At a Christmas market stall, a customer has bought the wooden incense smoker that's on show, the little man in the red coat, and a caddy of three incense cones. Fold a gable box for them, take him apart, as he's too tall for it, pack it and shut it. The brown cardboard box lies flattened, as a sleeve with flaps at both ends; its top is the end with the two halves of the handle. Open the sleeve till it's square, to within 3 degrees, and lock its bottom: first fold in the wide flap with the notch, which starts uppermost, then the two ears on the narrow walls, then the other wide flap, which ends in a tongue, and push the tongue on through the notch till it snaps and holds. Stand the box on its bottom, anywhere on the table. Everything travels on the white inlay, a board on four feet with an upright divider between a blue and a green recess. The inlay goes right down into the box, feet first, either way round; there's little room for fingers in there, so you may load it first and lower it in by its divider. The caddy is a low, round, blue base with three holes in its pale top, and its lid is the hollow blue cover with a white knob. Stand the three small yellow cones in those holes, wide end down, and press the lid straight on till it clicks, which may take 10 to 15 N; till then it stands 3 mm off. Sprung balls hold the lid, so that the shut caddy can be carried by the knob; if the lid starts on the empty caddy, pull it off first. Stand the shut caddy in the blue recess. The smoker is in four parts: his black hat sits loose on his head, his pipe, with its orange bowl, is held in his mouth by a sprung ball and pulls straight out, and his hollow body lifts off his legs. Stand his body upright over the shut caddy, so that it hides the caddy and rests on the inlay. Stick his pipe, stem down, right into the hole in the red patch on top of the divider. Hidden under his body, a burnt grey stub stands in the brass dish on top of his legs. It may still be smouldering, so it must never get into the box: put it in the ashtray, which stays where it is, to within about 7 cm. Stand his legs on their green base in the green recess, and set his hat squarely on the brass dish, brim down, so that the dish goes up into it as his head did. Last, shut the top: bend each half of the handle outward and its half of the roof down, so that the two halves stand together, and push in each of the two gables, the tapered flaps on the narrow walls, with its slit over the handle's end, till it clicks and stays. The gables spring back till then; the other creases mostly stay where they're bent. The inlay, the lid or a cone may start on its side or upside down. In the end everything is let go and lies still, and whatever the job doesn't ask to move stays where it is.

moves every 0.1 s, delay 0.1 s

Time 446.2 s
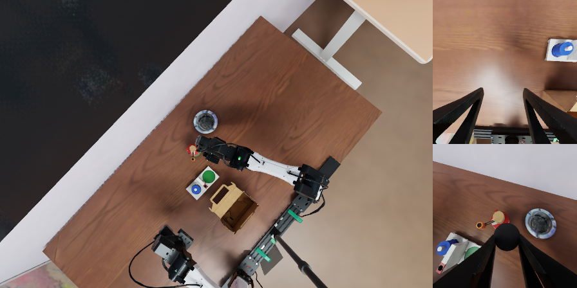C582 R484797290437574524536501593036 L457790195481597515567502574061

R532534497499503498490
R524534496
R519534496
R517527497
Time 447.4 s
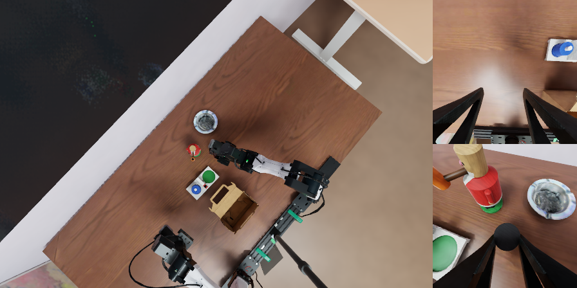C582 R494823290437573526539501592036 L457790195481597515567502574061

R512522496498501496490
R512518496498501496490
R511517496498501496490
R511517497498501496490
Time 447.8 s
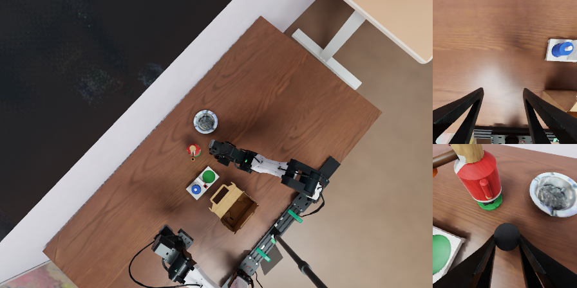C582 R495826290438574525539501592036 L457790195481597515567502574061

R510519497498501496490
R510515497499501497490
R509511497
R509508497
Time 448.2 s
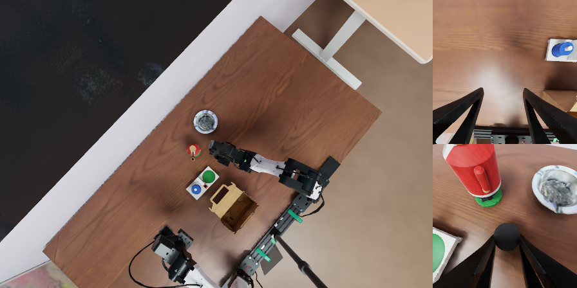C582 R495829290439575525539501592036 L457790195481597515567502574061

R510509497
R510509497
R510509497
R509508497
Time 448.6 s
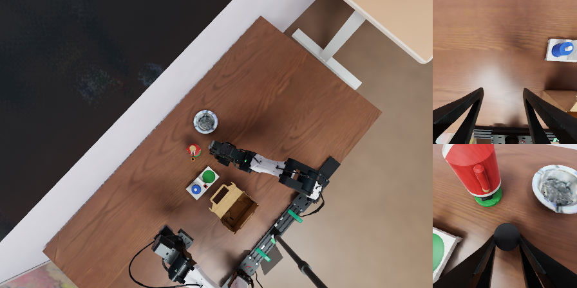C582 R496829290439575525539501592036 L457790195481597515567502574061

R505504499
R502500500
hold
hold
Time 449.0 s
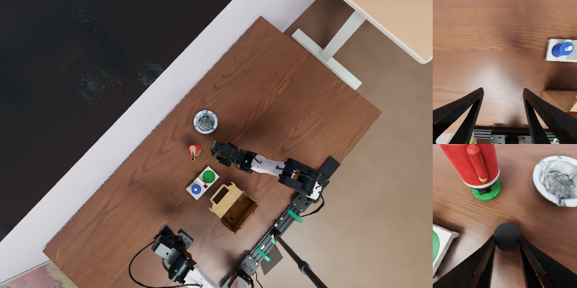C582 R497831289441577525540501592036 L457790195481597515567502574061

hold
R500500500
R500502500
R500502500500500500520
R500502500500500500520
R500502499499500500513
R500502499
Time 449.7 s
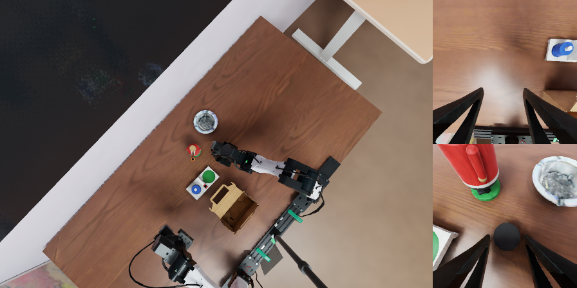C582 R497831290440576525540501592055 L457790195481597515567502574061

hold
hold
R500495499
R500488499500499501500
R499477500501499503500
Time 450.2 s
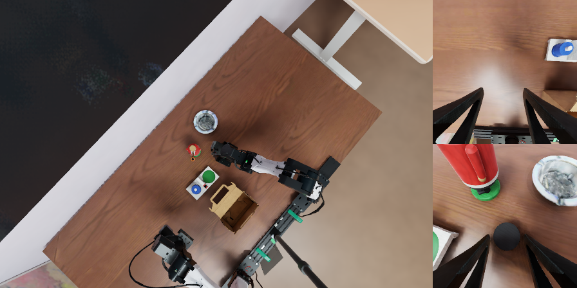C582 R498831289441577525540501591055 L457790195481597515567502574061

R498465500502499505500
R496460501502499505500
R494461501502499504500
R491453501501499503500
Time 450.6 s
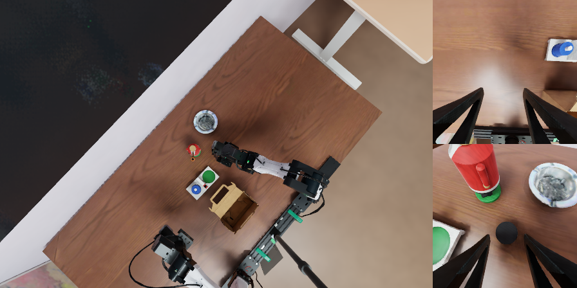C582 R499827289441577525540501591055 L457790195481597515567502574061

R485438502502498503500
R476416504503498507500
R476426505504498509500
R477426503504498508500
